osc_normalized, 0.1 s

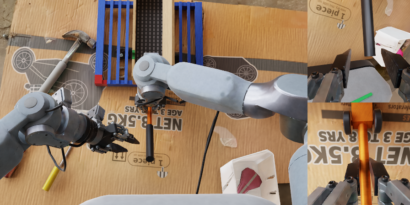R 369 22 65, -11 4 -99, -2 -100 -4, 14. L 240 72 231, -13 -61 -78, 39 -76 53, 42. Camera 107 12 1219, 25 0 -97, -1 -100 0

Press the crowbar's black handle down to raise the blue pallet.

[0.000, 0.000, 0.000, 0.000, 0.000, 0.000, 1.00, 0.000, -0.026, -0.009, -0.005, 0.028, -0.004, 0.16]
